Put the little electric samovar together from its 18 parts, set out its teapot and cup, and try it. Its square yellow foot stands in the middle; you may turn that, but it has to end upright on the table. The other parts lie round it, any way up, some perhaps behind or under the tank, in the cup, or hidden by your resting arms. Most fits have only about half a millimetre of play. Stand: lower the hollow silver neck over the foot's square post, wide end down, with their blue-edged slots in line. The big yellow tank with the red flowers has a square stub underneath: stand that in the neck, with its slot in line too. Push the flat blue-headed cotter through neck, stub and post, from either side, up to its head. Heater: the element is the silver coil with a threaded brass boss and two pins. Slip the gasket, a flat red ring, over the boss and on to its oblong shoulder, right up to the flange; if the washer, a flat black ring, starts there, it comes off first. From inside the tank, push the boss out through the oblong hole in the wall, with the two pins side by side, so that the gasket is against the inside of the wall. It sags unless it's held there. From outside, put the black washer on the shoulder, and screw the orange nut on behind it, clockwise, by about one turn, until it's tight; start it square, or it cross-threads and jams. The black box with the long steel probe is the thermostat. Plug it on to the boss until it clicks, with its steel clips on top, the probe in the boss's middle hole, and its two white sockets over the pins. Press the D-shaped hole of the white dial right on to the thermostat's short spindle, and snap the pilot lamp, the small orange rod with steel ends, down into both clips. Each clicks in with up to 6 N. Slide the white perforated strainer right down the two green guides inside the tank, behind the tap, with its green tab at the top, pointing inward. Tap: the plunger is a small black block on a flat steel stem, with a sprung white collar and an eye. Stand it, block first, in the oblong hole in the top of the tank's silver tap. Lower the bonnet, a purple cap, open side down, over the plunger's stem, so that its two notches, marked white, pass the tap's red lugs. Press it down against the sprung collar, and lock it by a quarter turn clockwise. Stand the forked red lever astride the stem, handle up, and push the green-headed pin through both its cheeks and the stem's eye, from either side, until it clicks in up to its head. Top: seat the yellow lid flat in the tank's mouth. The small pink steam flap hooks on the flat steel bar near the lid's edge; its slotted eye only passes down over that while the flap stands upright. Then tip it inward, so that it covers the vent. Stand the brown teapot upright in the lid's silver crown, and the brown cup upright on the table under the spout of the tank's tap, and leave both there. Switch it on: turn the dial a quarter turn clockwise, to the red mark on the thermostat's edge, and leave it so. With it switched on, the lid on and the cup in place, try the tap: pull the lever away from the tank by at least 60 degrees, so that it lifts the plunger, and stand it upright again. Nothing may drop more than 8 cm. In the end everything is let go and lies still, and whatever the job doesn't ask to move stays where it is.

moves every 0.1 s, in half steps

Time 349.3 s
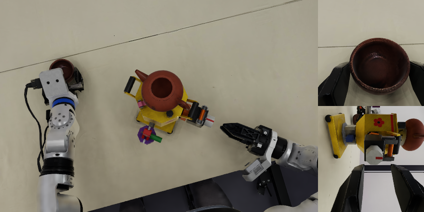C578 R537685278407499538501400498032e591643251 L441702316480547586597501522063e452666233

L500446482500514500490
L508444455500536500490
L521454435498556498490
L544464422498574498490
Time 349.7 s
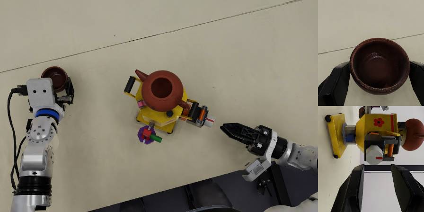C578 R537685278407499538501400498032e591643251 L440694307499549587600503499063e444660224

L563470420501580496490
L576480419502584498490
L582486420502584500490
L590496420502584500490
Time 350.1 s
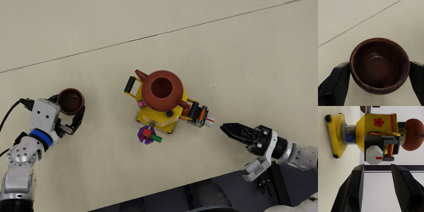C578 R537685278407499538501400498032e591643251 L453691292542549576587501451063e440654215

L595506417500582502490
L605516419500580502490
L610524421499580504490
L617534428500574502490
